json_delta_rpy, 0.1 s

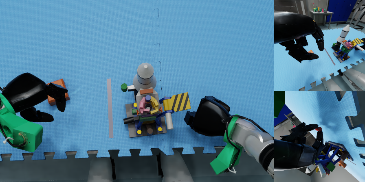R 302 -167 41, 47 -9 -88, 17 99 -2, 13, tips -2 73 132, -2 93 130, -43 38 56. L 299 200 188, -19 -32 -93, -61 78 -15, 20, tips 11 -73 132, 10 -97 132, -37 -38 67. Camera 79 29 1040, 29 -2 -96, -7 -100 0

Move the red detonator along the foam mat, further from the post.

{"right": {"position": {"x": -4.1, "y": -0.8, "z": 0.8}, "rotation": {"roll": 0.2, "pitch": -0.4, "yaw": -1.0}, "grip": 0.00}, "left": {"grip": 0.25}}
